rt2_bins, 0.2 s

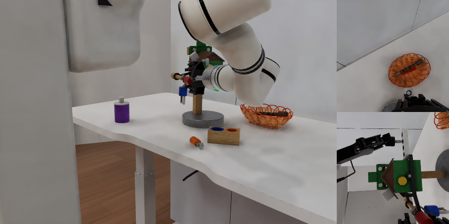R 299 -37 168, 43 89 -12, -5 -11 -99, 41. L 486 -60 226, 31 -18 -93, -55 -83 -2, 24. Camera -362 -607 282, 69 68 -24, 70 -71 0

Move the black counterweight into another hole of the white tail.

0 128 128 128 128 128 128 88 127 127 126 127 127 129 255
